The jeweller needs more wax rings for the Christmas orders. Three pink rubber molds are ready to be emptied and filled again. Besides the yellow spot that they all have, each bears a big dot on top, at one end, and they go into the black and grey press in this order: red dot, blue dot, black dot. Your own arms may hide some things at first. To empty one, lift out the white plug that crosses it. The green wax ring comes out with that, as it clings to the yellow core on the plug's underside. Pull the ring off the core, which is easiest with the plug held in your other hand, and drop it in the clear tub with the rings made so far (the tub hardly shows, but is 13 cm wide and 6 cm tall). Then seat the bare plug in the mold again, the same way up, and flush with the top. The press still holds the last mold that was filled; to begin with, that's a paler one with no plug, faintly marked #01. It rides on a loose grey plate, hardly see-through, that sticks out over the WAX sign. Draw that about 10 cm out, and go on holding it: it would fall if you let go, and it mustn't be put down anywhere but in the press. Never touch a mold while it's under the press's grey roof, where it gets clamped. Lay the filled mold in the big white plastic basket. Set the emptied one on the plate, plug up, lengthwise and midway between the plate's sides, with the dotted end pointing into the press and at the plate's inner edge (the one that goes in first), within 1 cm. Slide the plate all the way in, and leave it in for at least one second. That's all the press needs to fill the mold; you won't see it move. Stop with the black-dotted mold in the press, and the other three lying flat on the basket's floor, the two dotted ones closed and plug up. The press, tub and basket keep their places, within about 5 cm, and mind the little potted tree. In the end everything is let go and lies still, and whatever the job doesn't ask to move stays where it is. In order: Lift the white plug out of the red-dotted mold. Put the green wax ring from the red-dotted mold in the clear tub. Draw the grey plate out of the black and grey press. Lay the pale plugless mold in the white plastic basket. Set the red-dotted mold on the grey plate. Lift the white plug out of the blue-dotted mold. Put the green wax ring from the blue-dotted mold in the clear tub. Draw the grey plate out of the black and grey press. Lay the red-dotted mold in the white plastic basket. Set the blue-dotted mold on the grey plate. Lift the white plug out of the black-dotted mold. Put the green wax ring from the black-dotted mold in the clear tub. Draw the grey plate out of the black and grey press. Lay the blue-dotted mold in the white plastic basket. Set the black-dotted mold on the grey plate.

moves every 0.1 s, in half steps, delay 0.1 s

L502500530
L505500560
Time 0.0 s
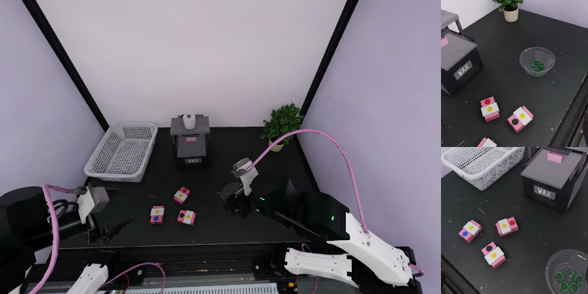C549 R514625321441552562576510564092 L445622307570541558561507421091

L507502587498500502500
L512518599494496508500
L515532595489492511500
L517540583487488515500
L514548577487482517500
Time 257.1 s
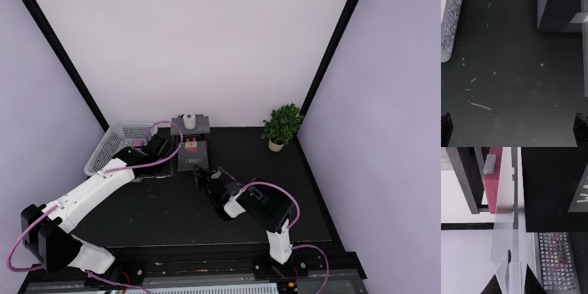C549 R478675376446499584499600501008 L445663362492585552599503511080

R497516552496506496500 L439502448502506496500
R498518544496506496500 L454496457
R497518550496504498500 L479488477504504498500
R497518558 L502490494502506498500
R496516572 L508500496
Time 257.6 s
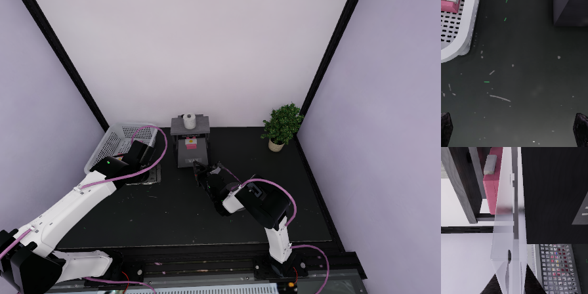C549 R477675382447499585498600501008 L436663355493584553599502511080

R496516576 L508500496
R497518556496504496500 L506500496
R497518552 L506500498
R497518546 L506500498
R497518550 L506500498
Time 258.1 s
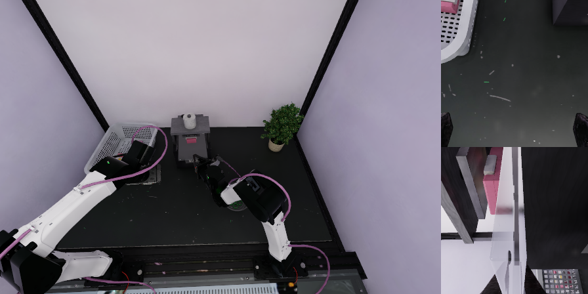C549 R476674391447499585498600500008 L437663355493585553599502510080

R498518542 L506500498
R500518530 L506500498
R501518522 L506500498
R499512518500502498500 L504500498
R497506516
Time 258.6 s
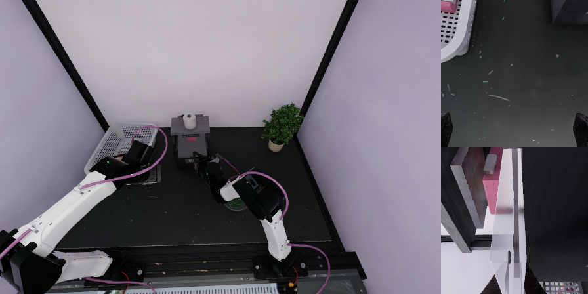C549 R476674394447499585498600500008 L437663355494585553600501510080

R495500514502500500500
R493496512
R491490510504500502500
R491490510
R491490510
R491490510
R491490510
R491490510
R491490510
R491490510
R491490510
R491490510
R491490510
R491490510
R491490510
R491490510
R491490510
R491490510502500502540
R491492510500500500540
R492488508502500500540
R490468501510498503540
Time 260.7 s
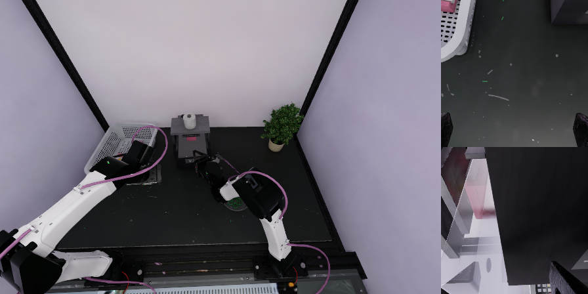C549 R477679395448506585501600494050 L437663355494585553600501510080

R488454499514498507540
R488448499518498507525
R488446501518498509506
R488446501518498509500
R495446488518498509500
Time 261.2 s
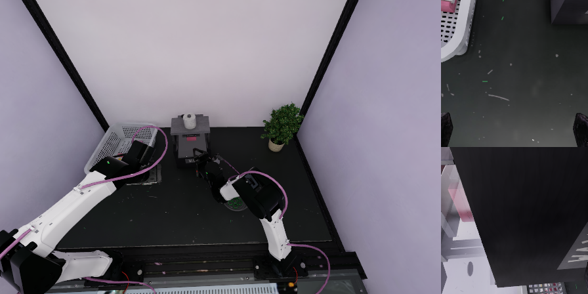C549 R477681395448508585502600492090 L437663355494585553600501510080

R503446476518498507500
R512448461518498507500
R519444449520498509500
R519424447523498513500
R515418451525498513500
R511418455525498513500
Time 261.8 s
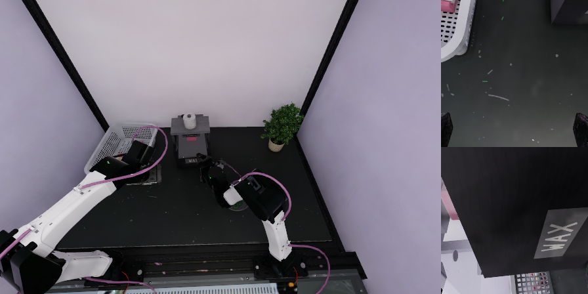C549 R483685389449512585505599489091 L437663355494585553600501510080

R504418460525496513500
R500418462525496515500
R496418466525496515500
R496418468525496515500
R494416468525496515500
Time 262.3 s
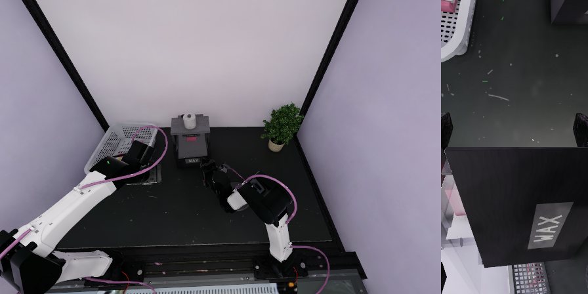C549 R486685385449512585505599489091 L437663355494585553600501510080

R496416470525496515500
R493416474525496515500
R491416479525496515500
R487418481525496515500
R487420483525496515500
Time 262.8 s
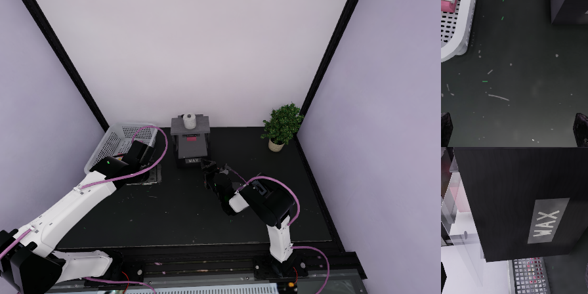C549 R487684383449512585505599489091 L437663355494585553600501510080

R487420483525496513500
R487422483525496513500
R487422483525496513500
R487422483523496513500
R487422483523496513500
R487424483523494513500
R487424483523494513500
R487426483523494513500
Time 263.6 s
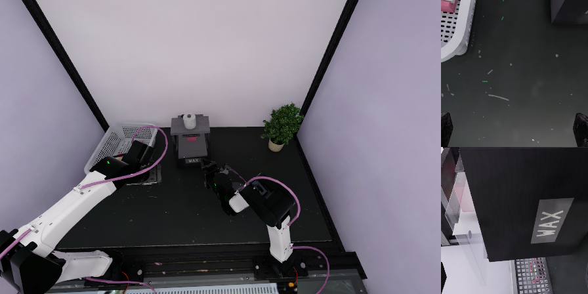C549 R487684383449511586504599489091 L437663355494585553600501510080

R487426483523496513500
R487424485523496513500
R487424485523496513500
R487424483523494513500
R487424483523494513500
R487426483523494513500
R487424485523496513500
R500500500500500500500
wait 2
R494484498506498502500
R492476498510498503500
R492474498512498505500
R492474498512498505500
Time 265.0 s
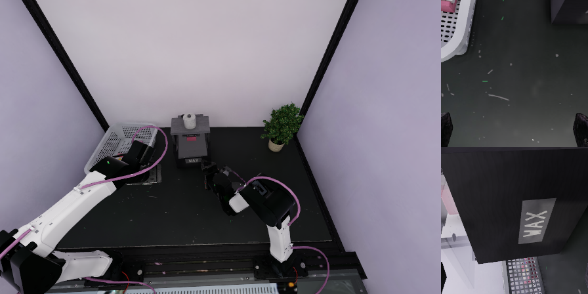C549 R487687382450516585506599485091 L437663355494585553600501510080

R492474498512498505500
R492472498512498505500
R494478498508498502500
R498492500504500502500
R500500500500500500500
R498496500
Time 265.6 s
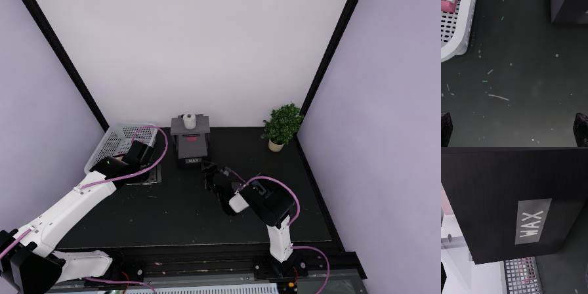C549 R487689382450518585507598483091 L437663355494585553600501510080

R498490500
R496484500506498502500
R494480500508498502500
R494476500510498503500
R494476500510498505500
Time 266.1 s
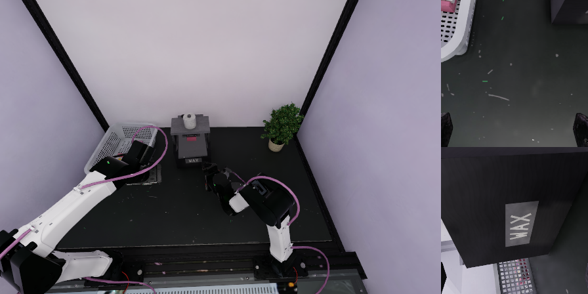C549 R488691382451521585508598480091 L437663355494585553600501510080

R494474500510498505500
R494474500510498505500
R494474500510498505500
R494474500510498505500
R494474500510498503500
R494476500510498503500
R494476500510498503500
R494474500512498505500
R492472502512498505500
R492474500512498505500
